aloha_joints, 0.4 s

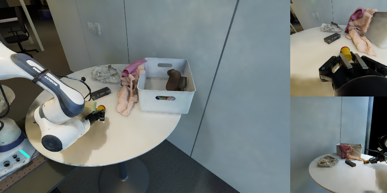R joints -55 -3 -8 -149 73 109 36, 370 -250 33, 79 45 -42, 49 -87 -1, 37. Camera 65 -838 612, 60 51 -62, 65 -76 0
[-0.965, -0.053, -0.139, -2.595, 1.265, 1.899, 0.623, 0.43]

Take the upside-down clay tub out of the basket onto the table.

[-0.967, -0.053, -0.133, -2.595, 1.265, 1.899, 0.623, 0.07]
